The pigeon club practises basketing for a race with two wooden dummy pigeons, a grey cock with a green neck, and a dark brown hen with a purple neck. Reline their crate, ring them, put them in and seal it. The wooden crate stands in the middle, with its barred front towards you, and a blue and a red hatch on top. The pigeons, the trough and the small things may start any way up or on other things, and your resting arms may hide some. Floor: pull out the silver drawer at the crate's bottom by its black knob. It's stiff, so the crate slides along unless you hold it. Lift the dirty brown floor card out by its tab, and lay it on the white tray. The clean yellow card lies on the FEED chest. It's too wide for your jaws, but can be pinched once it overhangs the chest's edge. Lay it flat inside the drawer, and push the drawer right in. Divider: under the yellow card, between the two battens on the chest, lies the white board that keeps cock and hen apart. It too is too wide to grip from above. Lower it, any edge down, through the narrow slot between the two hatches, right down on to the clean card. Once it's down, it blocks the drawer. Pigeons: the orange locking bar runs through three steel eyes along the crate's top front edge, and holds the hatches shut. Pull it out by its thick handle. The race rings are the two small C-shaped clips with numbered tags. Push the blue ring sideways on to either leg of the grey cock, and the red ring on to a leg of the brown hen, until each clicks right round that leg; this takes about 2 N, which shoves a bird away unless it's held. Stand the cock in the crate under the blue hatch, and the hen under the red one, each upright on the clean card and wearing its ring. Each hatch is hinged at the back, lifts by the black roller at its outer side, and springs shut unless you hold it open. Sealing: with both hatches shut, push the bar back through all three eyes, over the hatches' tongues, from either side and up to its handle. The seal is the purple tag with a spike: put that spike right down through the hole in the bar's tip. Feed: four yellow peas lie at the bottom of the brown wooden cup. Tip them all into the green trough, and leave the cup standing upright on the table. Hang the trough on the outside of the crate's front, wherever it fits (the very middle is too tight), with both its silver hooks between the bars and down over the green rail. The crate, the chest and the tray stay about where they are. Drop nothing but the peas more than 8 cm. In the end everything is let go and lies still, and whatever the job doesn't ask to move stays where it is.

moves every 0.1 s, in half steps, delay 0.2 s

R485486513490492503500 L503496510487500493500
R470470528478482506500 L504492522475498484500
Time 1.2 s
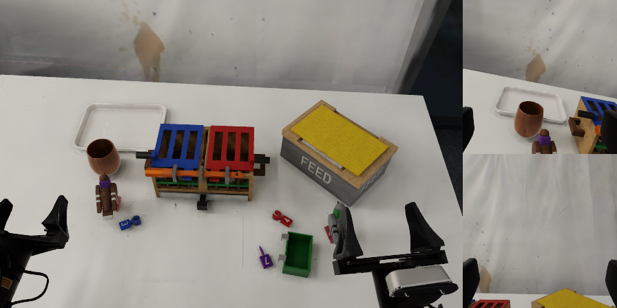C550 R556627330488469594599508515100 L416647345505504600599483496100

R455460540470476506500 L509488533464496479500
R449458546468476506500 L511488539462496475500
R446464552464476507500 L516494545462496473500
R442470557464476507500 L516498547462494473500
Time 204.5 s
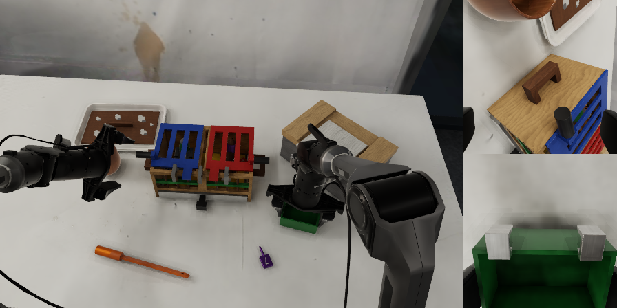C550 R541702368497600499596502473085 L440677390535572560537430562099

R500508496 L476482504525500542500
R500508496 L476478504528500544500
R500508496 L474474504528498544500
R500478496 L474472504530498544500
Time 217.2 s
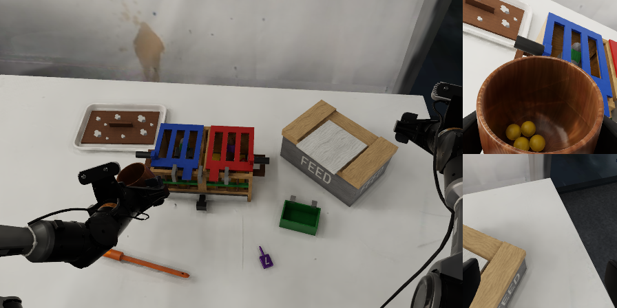C550 R599640380528560575594500465098 L459671370515554583593465506076

R500490502 L565492483499504488490
R500490500 L579492480499504484490
R500490500 L557492485501502488490
R500490502 L557492485501502488490
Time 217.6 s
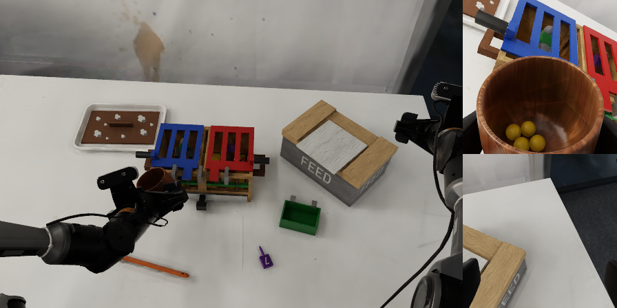C550 R599640380528560575594500465098 L470671367521554581591459503076

R500490502 L567492483499504486490
R500490500 L581492480499506484490
R500490500 L559492485499504488490
R500490502 L559494483499504488490
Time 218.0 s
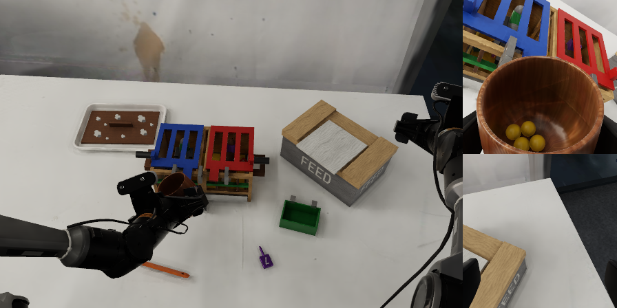C550 R599640380528560575594500465098 L481671364528554580588452501076

R500490502 L567494483499504486490
R500490502 L582494477499506484490
R500490500 L559492485501504488490
R500490502 L561490485501504488490
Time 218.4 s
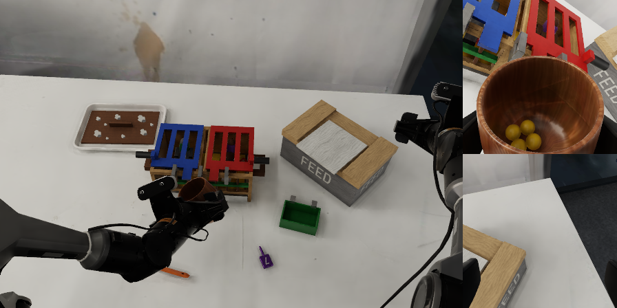C550 R599640380528560575594500465098 L492672361534553577584446500076

R500490502 L571490486501506488490
R500490500 L585490483501508486490
R500490500 L563490487501506488490
R500490502 L565494487501506488490
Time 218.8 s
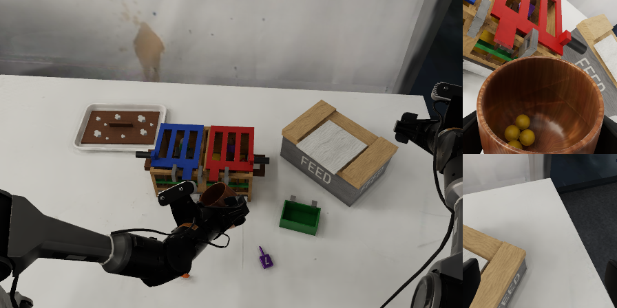C550 R599640380528560575594500465098 L503672359539552576581441499076

R500490502 L575496488501508488490
R500490500 L589496485501510486490
R500490500 L567494487501508488490
R500490502 L567498491499508488490
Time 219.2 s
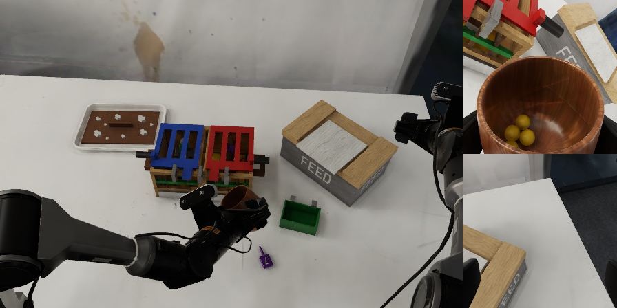C550 R599640380528560575594500465098 L514673357545550574577436497076

R500490502 L576500494499508488490
R500490500 L592502493499510486490
R500490500 L568498493499510490490
R500490502 L568500495499510490490
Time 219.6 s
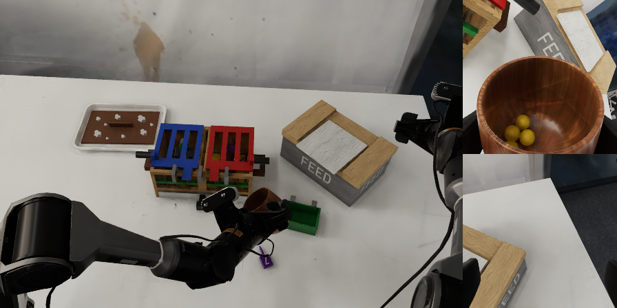C550 R599640380528560575594500465098 L525675357550548572572431496076

R500490502 L576502500499508490490
R500490500 L589504505499508488490
R500490500 L562500501501506492490
R500490502 L563502505501506492490
